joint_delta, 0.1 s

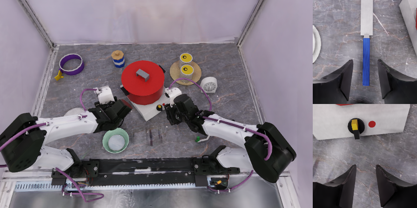R joints 39 71 27 -1 4 9, 235 -124 59, 58 40 -71, 50 -87 -8, 34. L joints -50 81 38 -22 -51 -57, 258 171 77, 77 27 -58, 32 -95 -2, 44. Camera -150 -31 903, 47 -2 -88, -2 -100 1

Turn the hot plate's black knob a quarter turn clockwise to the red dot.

R534526489606519452499 L500500500500501500501
